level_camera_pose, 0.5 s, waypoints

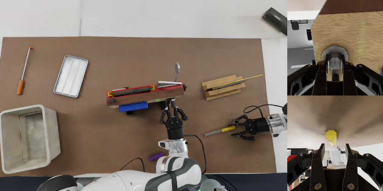R 514 853 -79, -83 52 -22, 24 -2 -97, 47. L 147 717 57, -13 1 99, -99 -5 -13, 27. Camera 885, 2 99 13, 100 -3 0
R629713230417552478524498403047 L537679264487501599401495487027

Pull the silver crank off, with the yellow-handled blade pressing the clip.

R629717232418553478526500403044 L537679264487501599401495487000
